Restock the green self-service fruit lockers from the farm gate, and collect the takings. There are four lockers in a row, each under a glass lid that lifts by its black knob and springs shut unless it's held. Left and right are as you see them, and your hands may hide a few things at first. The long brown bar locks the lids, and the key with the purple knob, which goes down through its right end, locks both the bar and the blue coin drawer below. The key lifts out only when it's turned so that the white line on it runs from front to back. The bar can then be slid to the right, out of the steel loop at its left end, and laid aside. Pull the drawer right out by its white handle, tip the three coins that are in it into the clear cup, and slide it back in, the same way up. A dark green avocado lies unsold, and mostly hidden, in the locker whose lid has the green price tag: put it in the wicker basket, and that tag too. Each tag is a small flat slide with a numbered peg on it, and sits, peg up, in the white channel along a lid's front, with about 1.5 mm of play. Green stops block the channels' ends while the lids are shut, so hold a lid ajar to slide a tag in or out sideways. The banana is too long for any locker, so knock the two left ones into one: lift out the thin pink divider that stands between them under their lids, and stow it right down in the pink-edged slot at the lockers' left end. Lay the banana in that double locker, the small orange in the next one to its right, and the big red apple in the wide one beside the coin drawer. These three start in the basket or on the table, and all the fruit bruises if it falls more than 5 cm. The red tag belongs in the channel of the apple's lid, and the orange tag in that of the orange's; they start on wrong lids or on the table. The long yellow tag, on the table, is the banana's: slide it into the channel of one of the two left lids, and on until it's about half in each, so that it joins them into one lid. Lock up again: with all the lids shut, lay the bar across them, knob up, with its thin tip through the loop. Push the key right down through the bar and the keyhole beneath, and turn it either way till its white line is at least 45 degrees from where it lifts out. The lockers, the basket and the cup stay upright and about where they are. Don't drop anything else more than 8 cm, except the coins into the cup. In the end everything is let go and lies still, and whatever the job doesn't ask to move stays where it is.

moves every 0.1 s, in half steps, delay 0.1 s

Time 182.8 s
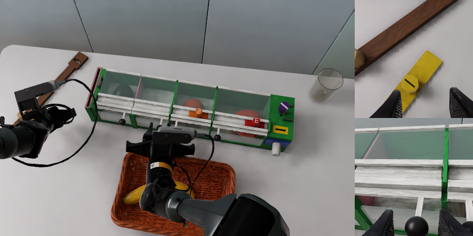C566 R488713342494543590599514500037 L412721351481582553594499535035

L476498505502488504500
L480496502502492504500
L480496502502494504500
L482496502502494504500
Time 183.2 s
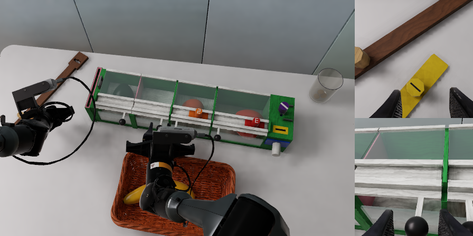C566 R488713342494543590599514500037 L411721352479582553592499539035

L482496502502494504500
L486496502
L490498501
L496498500
